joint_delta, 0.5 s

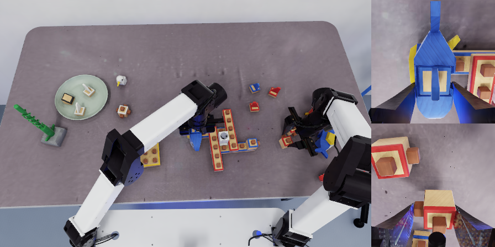R joints -18 106 75 -65 -13 58, 304 -353 48, -6 25 -97, -97 -24 0, 42. L joints -47 138 129 -80 -1 -52, 325 -38 63, 0 0 -100, 10 -99 0, 40. Camera 2 5 866, 41 -1 -91, 0 -100 1

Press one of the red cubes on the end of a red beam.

R690619760418485766458 L501520501493504501460
